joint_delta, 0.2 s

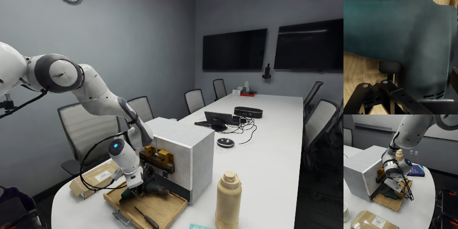R joints -1 56 -4 -100 139 177 -50, 598 -104 53, 45 -2 -89, 89 -4 45, 78. Camera 64 -586 664, 81 50 -30, 51 -86 -3

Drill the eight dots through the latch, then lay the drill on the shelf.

R494502506504495506504499
